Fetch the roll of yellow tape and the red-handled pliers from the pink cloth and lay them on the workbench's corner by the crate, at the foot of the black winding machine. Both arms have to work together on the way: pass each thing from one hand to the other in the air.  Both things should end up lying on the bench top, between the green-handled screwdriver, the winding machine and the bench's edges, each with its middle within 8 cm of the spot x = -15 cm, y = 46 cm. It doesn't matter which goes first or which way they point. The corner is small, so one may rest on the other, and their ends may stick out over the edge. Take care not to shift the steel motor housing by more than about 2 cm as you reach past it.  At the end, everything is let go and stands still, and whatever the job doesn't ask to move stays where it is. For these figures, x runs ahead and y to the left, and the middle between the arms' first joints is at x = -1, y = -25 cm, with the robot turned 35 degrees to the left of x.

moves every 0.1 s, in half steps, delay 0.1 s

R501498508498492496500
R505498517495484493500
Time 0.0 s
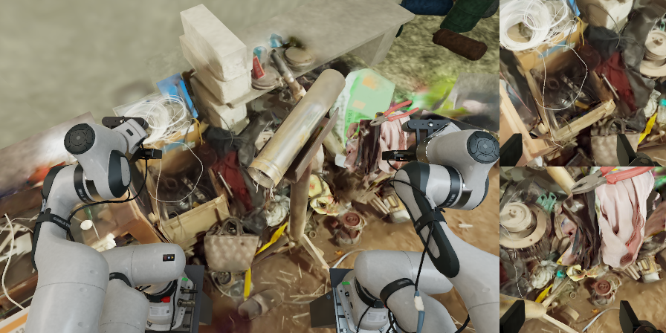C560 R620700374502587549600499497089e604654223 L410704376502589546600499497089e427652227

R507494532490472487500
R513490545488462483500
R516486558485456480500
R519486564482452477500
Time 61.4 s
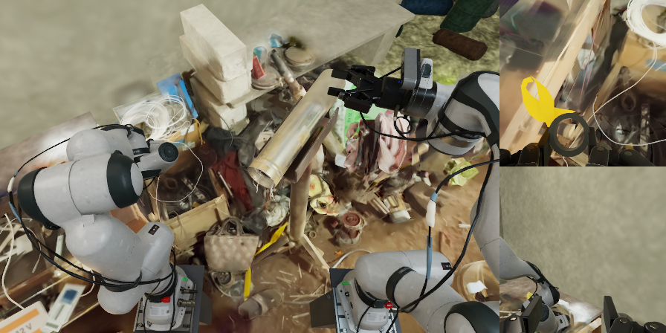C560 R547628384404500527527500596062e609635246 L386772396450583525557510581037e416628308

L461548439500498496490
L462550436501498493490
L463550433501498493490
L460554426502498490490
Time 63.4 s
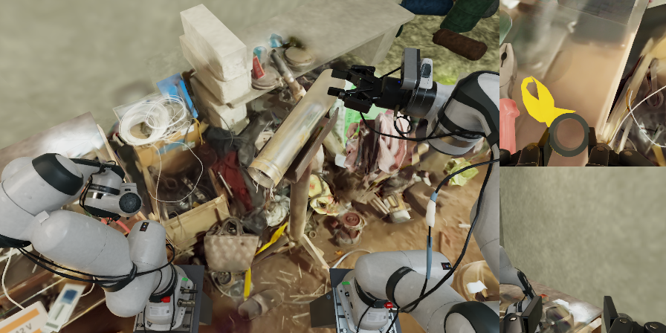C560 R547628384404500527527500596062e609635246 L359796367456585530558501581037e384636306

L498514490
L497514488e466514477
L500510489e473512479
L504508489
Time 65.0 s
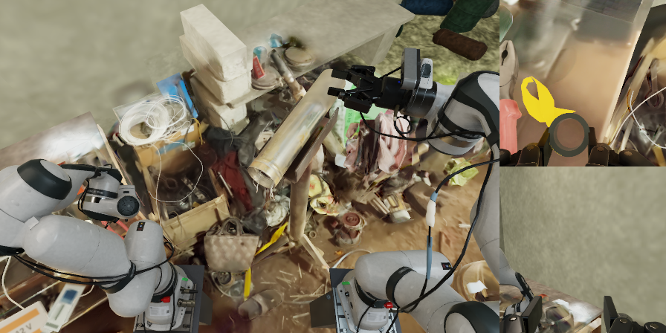C560 R547628384404500527527500596062e609635246 L358799366457584531558500581040e379639303

L505502491497500499508
L501500493
L501500493
L501500493
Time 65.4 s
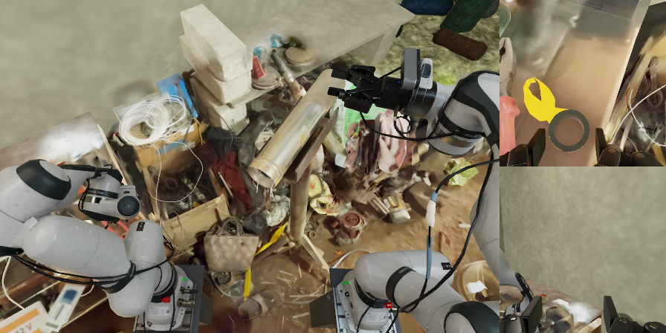C560 R547628384404500527527500596062e609635246 L359799366457585531559500581052e378639303

L501500493
L501500493
L501500493
L501500493
L507484491
L512468488
L524448490496496502500
L530428494496496506500
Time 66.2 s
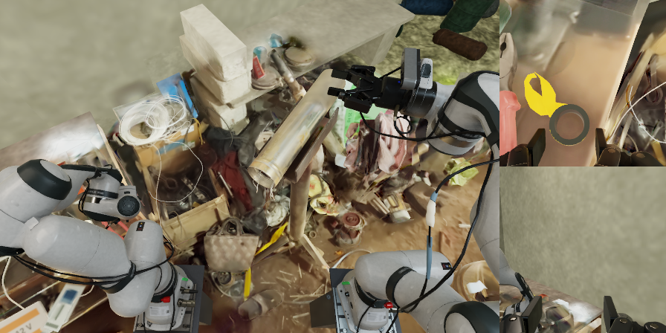C560 R547628384404500527527500596062e609635246 L361799365459586530558499581052e380638303

L532418504494496511500
L532414508492496517500
L517430508494498516500
L504448509497502514500
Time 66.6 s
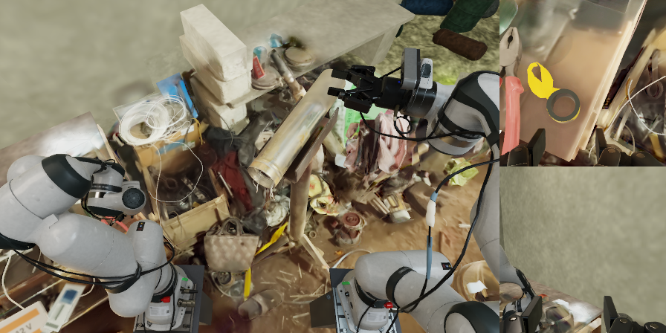C560 R547628384404500527527500596062e609635246 L367792365458587525555502584052e392632304

L494464507500502511500
L493476505501502508500
L495482509
L497482512
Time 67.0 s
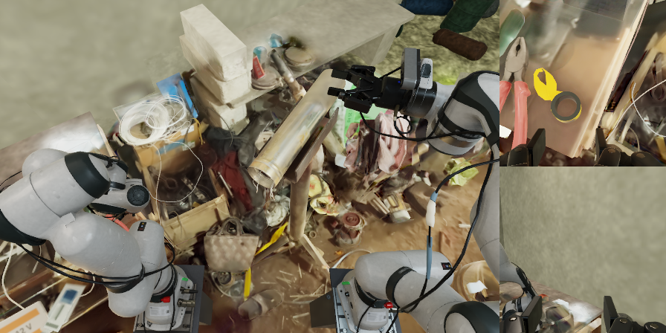C560 R547628384404500527527500596062e609635246 L367788364454586524555506583052e401630305

L499484513
L499486513
L500490511
L501494506
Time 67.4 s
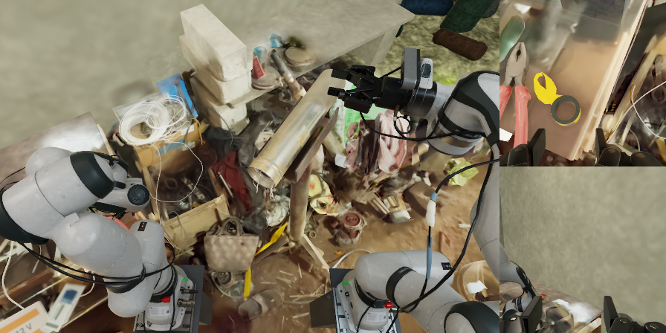C560 R547628384404500527527500596062e609635246 L367787365453585525556507583052e403629305

L500498504
hold
hold
hold
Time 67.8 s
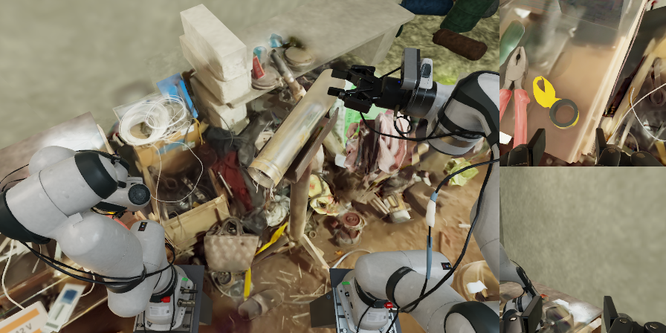C560 R547628384404500527527500596062e609635246 L367786366453584525556507583052e405629305

hold
hold
hold
hold
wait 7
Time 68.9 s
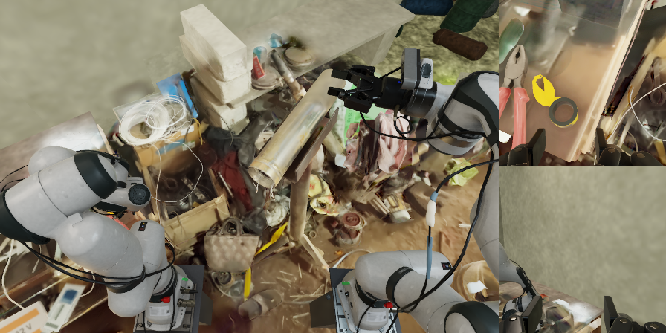C560 R547628384404500527527500596062e609635246 L367786366453585525555506583052e405629305

hold
hold
hold
hold
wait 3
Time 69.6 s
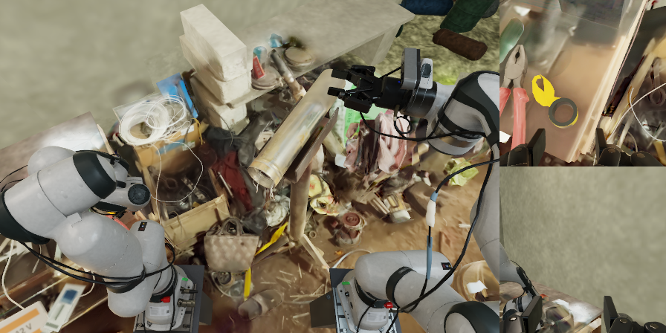C560 R547628384404500527527500596062e609635246 L367786366453585525555506583052e404629305

done
